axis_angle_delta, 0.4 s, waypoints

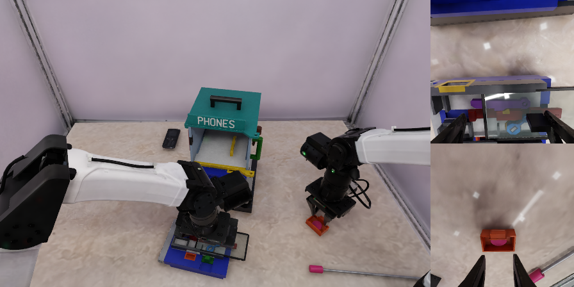R 247 -270 51, 0 0 -100, -83 -56 0, 32. L 202 26 49, 24 -6 -97, -26 -97 -1, 92. Camera -174 19 664, 76 -2 -65, -2 -100 0

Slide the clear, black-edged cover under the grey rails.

right position: 0.0 0.0 0.0; gripper: 3.3
left position: -0.1 -0.1 0.4; rotation: -0.87 -0.37 -0.33 0.6; gripper: 9.3
